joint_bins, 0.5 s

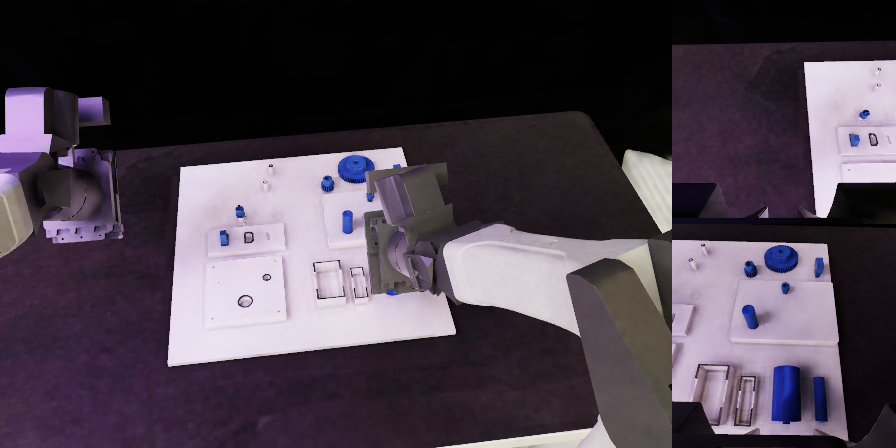R joints 13 85 45 -5 12 12, 358 -194 68, 71 -5 -70, -7 -100 0, 46. L joints -12 99 81 -29 -4 -4, 439 165 157, 68 -7 -73, -11 -99 0, 25. Camera -128 -10 731, 67 -14 -73, -21 -98 -1

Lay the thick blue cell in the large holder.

128 128 128 129 129 128 158 141 113 124 110 129 130 86
